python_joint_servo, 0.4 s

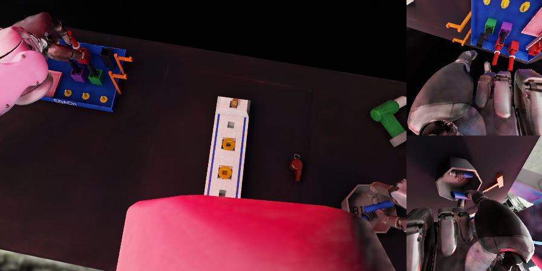R joints 111 -92 -49 106 -112 -9 23, 315 -311 75, -2 26 -96, -94 -33 -7, 10, tips -46 -80 195, -44 -96 195, -28 -75 101, -8 -76 93, 11 -84 84. L joints 107 -60 -35 84 -56 -12 -33, 565 377 156, 26 -23 -94, 66 75 0, 32, tips -49 74 196, -47 115 195, -28 79 96, -7 80 91, 13 87 82. Camera 172 37 790, 34 4 -94, 13 -99 0
right.servo_j([1.943, -1.598, -0.853, 1.847, -1.948, -0.155, 0.393])
right.gripper.move(0.010)
right.move_thumb(-0.046, -0.080, 0.195)
right.move_index(-0.044, -0.096, 0.195)
right.move_middle(-0.028, -0.075, 0.101)
right.move_ring(-0.008, -0.076, 0.093)
right.move_little(0.011, -0.084, 0.084)
left.servo_j([1.875, -1.056, -0.608, 1.467, -0.970, -0.212, -0.578])
left.gripper.move(0.032)
left.move_thumb(-0.049, 0.074, 0.196)
left.move_index(-0.047, 0.115, 0.195)
left.move_middle(-0.028, 0.079, 0.096)
left.move_ring(-0.007, 0.080, 0.091)
left.move_little(0.013, 0.087, 0.082)

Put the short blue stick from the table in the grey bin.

right.servo_j([1.907, -1.539, -0.892, 1.801, -1.927, -0.235, 0.370])
right.gripper.move(0.000)
left.gripper.move(0.034)
left.move_thumb(-0.049, 0.075, 0.196)
left.move_index(-0.047, 0.114, 0.194)
